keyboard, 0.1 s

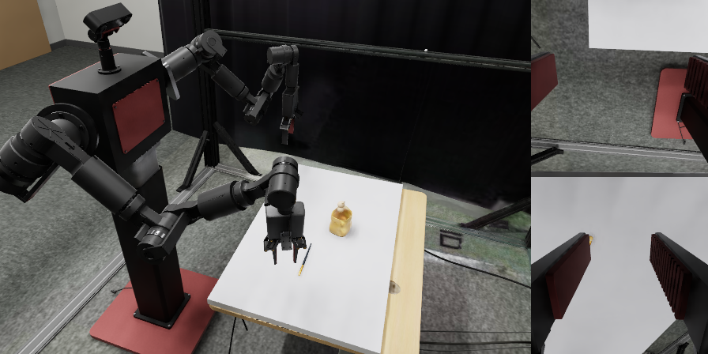R 55 830 805, 3 98 20, -100 5 -5, 47. L 94 811 1470, -2 100 2, -32 1 -95, 86. Camera 960, 0 56 83, 100 0 0

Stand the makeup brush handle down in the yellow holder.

R> d14 f12 w16 i1 e5 x2
